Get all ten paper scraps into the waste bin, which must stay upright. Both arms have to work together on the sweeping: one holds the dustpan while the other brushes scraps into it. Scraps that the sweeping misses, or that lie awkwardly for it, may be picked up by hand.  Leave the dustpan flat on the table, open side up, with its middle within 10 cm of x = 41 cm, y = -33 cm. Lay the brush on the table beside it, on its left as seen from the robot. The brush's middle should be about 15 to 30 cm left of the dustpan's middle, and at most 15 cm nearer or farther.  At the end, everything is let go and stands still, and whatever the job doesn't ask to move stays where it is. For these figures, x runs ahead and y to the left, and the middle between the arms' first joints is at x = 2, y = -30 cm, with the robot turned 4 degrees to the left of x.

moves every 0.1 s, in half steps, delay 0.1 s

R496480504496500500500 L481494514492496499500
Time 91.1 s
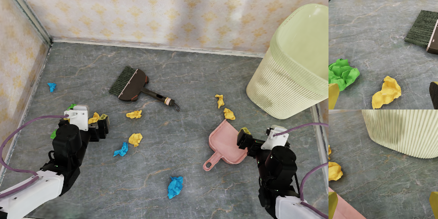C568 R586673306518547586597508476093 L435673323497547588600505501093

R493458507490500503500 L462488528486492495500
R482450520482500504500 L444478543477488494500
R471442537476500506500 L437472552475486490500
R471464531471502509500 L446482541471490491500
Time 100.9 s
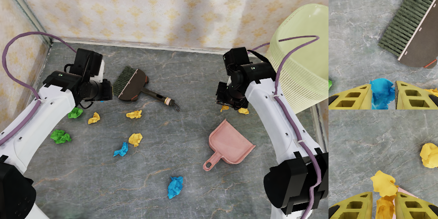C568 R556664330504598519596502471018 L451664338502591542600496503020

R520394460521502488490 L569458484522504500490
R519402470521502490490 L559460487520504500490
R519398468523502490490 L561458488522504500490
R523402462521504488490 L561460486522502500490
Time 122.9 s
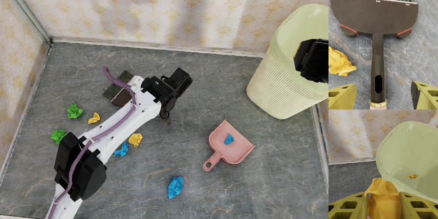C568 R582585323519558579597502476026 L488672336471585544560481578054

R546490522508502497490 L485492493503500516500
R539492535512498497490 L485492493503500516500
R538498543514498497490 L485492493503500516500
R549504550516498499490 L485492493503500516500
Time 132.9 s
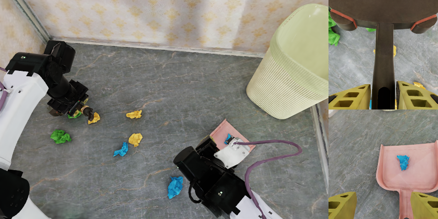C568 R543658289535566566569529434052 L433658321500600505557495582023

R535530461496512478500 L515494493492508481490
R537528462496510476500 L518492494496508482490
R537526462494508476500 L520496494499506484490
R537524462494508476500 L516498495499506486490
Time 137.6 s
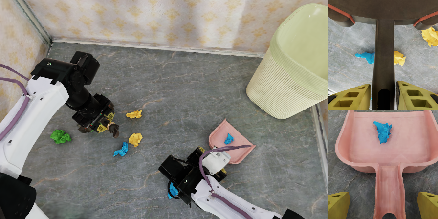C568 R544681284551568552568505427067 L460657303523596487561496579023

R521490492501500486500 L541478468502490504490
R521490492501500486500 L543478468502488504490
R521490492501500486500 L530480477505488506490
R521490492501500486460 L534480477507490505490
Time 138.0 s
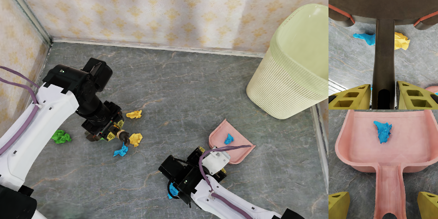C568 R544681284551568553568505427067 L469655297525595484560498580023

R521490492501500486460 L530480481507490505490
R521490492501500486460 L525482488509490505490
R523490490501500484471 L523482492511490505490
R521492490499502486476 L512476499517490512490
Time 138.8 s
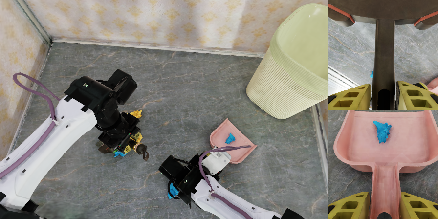C568 R545679283554566552568502427025 L482652288521597485561499579023

R512392495501496494490 L478446518540488537490
R512384495501496494490 L464456521533486533490
R519398490501480492490 L432458524527484530490
R531416483499466488490 L408456527524482524490
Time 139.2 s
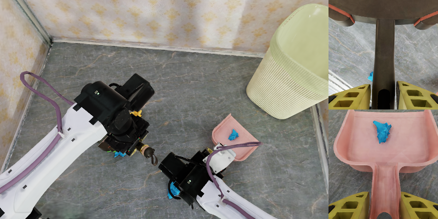C568 R544666285551566555569506428025 L483648287512599492561499579023

R534442479499458486490 L386454529524482520490
R529464483499458488490 L372456528522480518490
R517484492501460488490 L365464522518484520490
R508490501501470492490 L397474516516490521490
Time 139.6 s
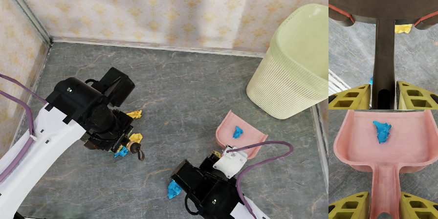C568 R549659281542565563582502443025 L470643290513599497552496585023

R506490503502472496490 L399484513514494523490
R504488504504470500490 L393488512514492523490
R508490497502466502490 L377488513514490521490
R502490498502472502490 L395486514516492521490
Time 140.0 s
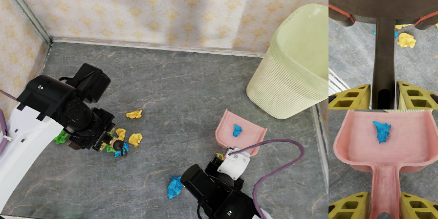C568 R551659280535564569589500454025 L459643291512599497548497588023

R496490500502470504490 L399492511516494521490
R494494501502466504490 L396500510514494521490
R500494496500464504490 L385506513512492521490
R494490501502470504490 L401500519514492521490
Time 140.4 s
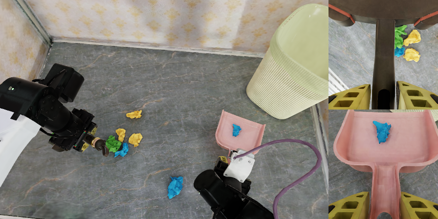C568 R554658279526564573594500466025 L446644290512599497543498590023

R490490503503466506490 L408504523516496517490
R490494501503462506490 L404510523515498515490
R494494497505460506490 L400512523515496513490
R490488497507452505490 L404520531508496501490
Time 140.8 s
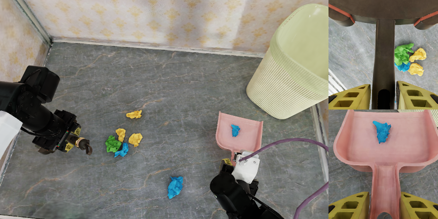C568 R556658278517564575598499478025 L434648290512599495539499592023

R486488499507446505490 L423524535505502489490
R482490502505454506490 L445522533503504490490
R476492500507448507490 L457528530501506490490
R472494499507442507490 L465522529501508492490
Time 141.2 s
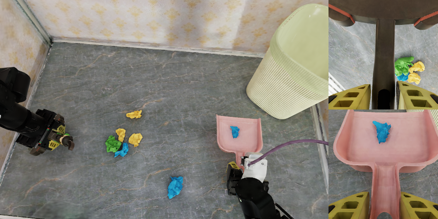C568 R558658277504565576600499495025 L426652293523597493536498593023

R478496496509436509490 L472514525504506498490
R472490497511430509490 L472508521505504506490
R464492499513424509490 L476498518507502511490
R458492498515422509490 L478496518507502513490
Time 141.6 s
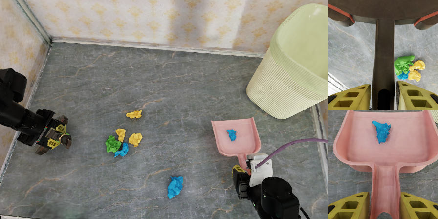C568 R563661276489567573599501514025 L426654293530595491538497592023

R453492496517422508490 L475496516507500513490
R451490496519424510490 L473496517507500513490
R454486498519434510490 L473496517507500513490
R458488498519436510490 L473496517507500515490
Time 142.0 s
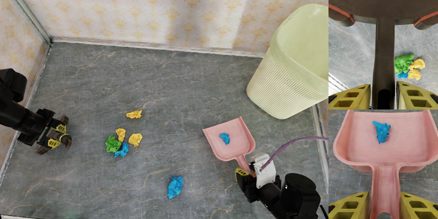C568 R563664275469567568592504538025 L426654294530595491539496592023

R460486498521436510490 L473496517505500516490
R466482499523442510490 L473496517505500516490
R466470501523454510490 L473496517505500516490
R466460503525466508490 L473498517505500516490
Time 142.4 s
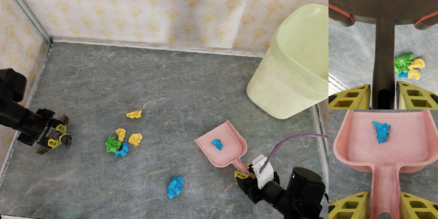C568 R562668274456567560583505555025 L426654294531595491539496592023

R468456505521476508490 L473498515505500516490
R474460506519482508490 L473498515505500516490
R476460506517484510490 L473498515505500516490
R476460506517486510490 L473498515505500516490
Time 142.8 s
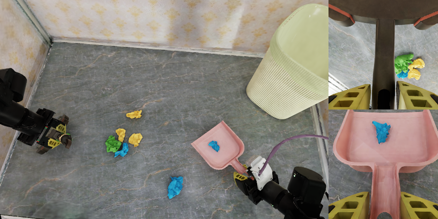C568 R561667274453566559580504559025 L426654294531595491539496592023

R476462506515486511490 L473498515505500516490
R479462508515486511490 L473498515505500516490
R479462508515486511490 L475500512503500514490
R479462508515488511490 L478504506501498512490
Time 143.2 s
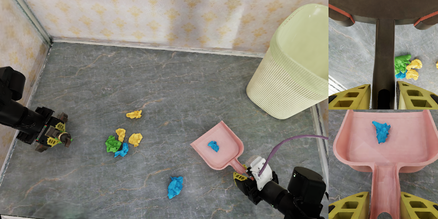C568 R560667274452565559580504560025 L426653295529596494539494592023

R481462508515488509490 L482506504501498510490
R481462508515488509490 L482506502499498510490
R481464508515488509490 L484506501499498510490
R481462508515488509490 L484506501499498510490
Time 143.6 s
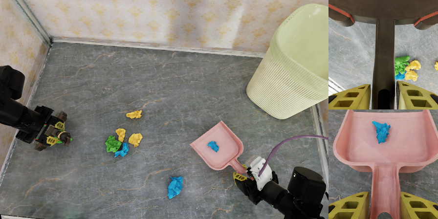C568 R560667274452565559579504561025 L425653296528596494539494592023

R481464508515488509490 L484506501499498508490
R481464508515488511490 L484504501499498508490
R481462508515488511490 L484504501499498508490
R481462508513488509490 L484506501499498508490
R481464508515488509490 L484504501499498508490
R481464508515488509490 L484504501499498508490
R481464508515488509490 L484504501499498508490
R481464508513488509490 L486504501499498508490
R481464508515488509490 L486504501499498508490
R483464508513490509490 L486504501499500508490
R483466508513490509490 L488504501501500508490
R485466507513492509490 L488504501501498506490
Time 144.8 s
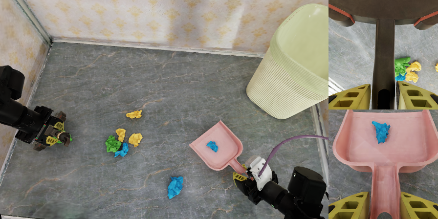C568 R560667274451565559579504561025 L425653296527596494539495592023

R485466507513492509490 L490502501501498506490
R485468507513492509490 L490502501501498506490
R485466507513492509490 L490502499501500506490
R485468507513492507490 L490502499501500506490
R485468507513492507490 L495504492496512498490
R485468507513492507490 L501504486491524489490
R485468507513492507490 L525504470491524489490
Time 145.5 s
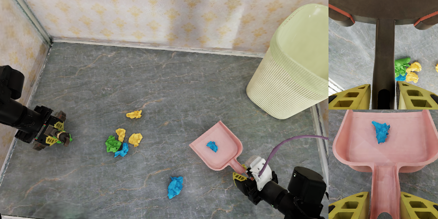C568 R560667274451564559579504562025 L424653296528596493542494590023

R487468507513492507490 L556500451489518489490
R487470507511492507490 L559494446491510491490
R491478507509494505490 L573488437493508491490
R492484505507496505490 L576482437495502492490
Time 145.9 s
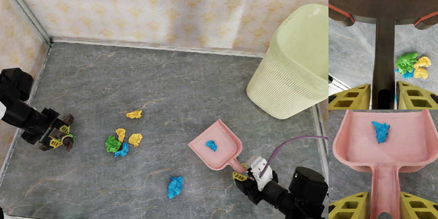C568 R559664274449562560578503563025 L430655292530595488550495586023

R494486505506496503490 L565484444495498494490
R494488505506496503490 L569486445495496492490
R494488505504496504490 L569488445493496493490
R496488504504496502490 L560492452493496495490
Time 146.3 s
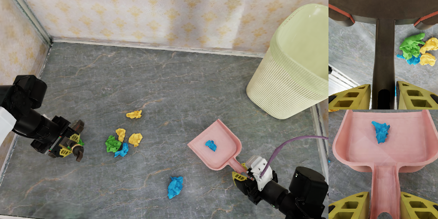C568 R558664274448561559577504563025 L439653285531594485552496585023

R497488506504498502490 L566488450495496492490
R496488504 L567488448497494492490
R496492504 L558490452497494492490
R496492504 L564490450497494492490
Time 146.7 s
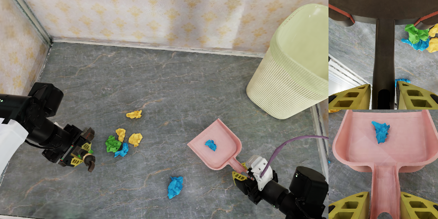C568 R558664275448561560577504564025 L449652278532593483554496584023

R496492504 L565492448495494492490
R496492504 L556494453495494494490
R498492504 L562490450495494492490
R498492504 L566492450495492492490
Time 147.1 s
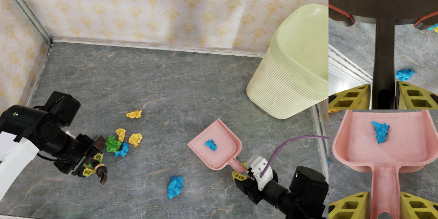C568 R558664275448561560577504564025 L457651272534592482555497584023

R498492504 L556494455497494492490
R496492504 L562492450495494490490
R498492504 L564492452495492490490
R498492504 L554494459495492492490
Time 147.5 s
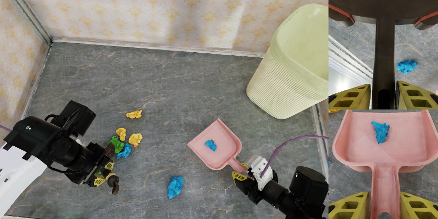C568 R558664275448561560577503564025 L467651266535592481556497583023

R498492504 L562492452493496491490
R496492504 L566490452493496489490
R496492504 L556490457495496488490
R496492504 L562488454493498487490
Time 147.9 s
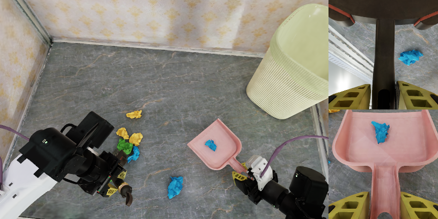C568 R558664275448561560577503564025 L476650259536590478558497581023

R498492504 L566486456493498487490
R498492504 L559490462493500489490
R498492504 L561488462493500489490
R496492504 L560490470493500489490
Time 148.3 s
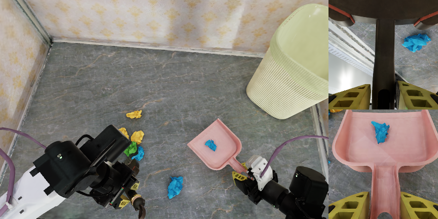C568 R558664275448561560577503564025 L484649253539589475559497580023

R498492504 L556490475493500491490
R498492504 L552490479495500490490
R498492504 L535476487502500498490
R498494504 L523464486511502505490
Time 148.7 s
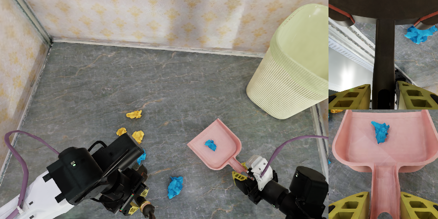C568 R558663275448561560577503564025 L490649249539588472561498579023

R498494504 L511448485520504516490
R498494502 L492446481525502532490
R498494502 L478458482524500538490
R498494504 L468472485522496538490
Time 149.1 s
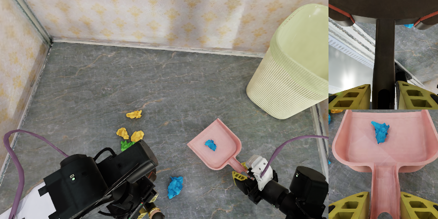C568 R558663275448561560577503564025 L495638247535592481566490574023

R498494502 L461494494513494533490
R498494502 L464504499508492525490
R498494502 L470508503504492518490
R498494502 L478506500503494512490
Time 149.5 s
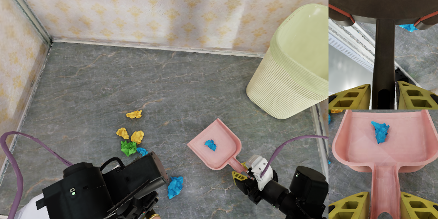C568 R558663275448561560577503564025 L493636246526595485566493575023

R498494502 L484504499503496510490
R498494502 L486504499503496508490
R498494502 L486504499503496508490
R498494504 L486504499503496508490
R500494504 L486504499503496508490
R500496502 L486504499503498508490
R500496502 L486504499503498508490
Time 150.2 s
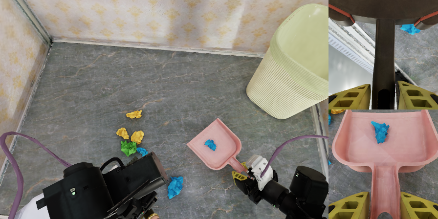C568 R558663275447560560577503564025 L492637246525596486566494575023

L488502499503498508490
L490502499503498506490
L490502497
L492502497
